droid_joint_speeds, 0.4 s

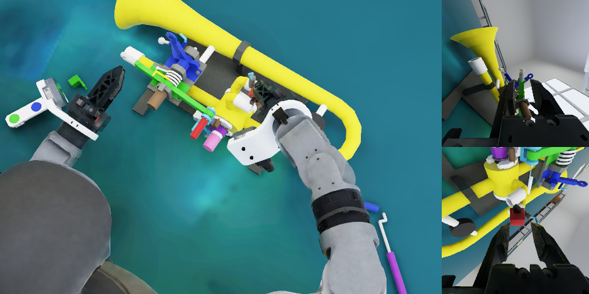R joints -84 -67 78 6 -22 -18 20, 389 -86 165, 59 51 -62, 12 71 70, 34. L joints -2 14 4 -11 -91 12 -11, 339 148 150, 95 -22 21, -24 -16 96, 25. Camera 6 -175 949, 33 14 -93, 40 -92 0

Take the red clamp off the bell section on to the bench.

[0.00, 0.07, 0.01, 0.07, -0.02, 0.00, -0.02, 0.60, 0.00, 0.00, 0.00, 0.00, 0.00, 0.00, 0.00, 0.70]
